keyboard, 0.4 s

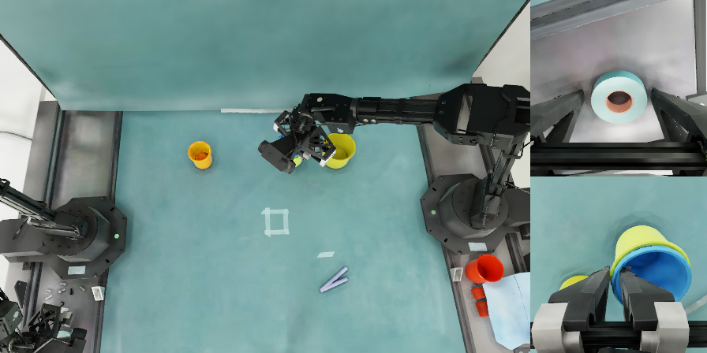R 75 885 412, -1 100 -1, -75 0 66, 8. L -487 962 -26, 1 100 -3, -20 -2 -98, 66. Camera 976, -2 93 37, 100 2 0

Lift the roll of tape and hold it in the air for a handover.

R> z12 L> d1
